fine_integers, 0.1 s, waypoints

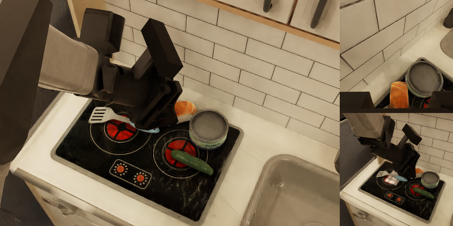R 456 16 21, 53 -59 -61, -72 -69 5, 25. Camera 100 -160 658, 48 23 -85, 44 -90 0
45596,1575,2085,23270,-9524,11115,2548

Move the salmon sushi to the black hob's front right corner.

46005,1729,6640,23230,-9700,11491,1925
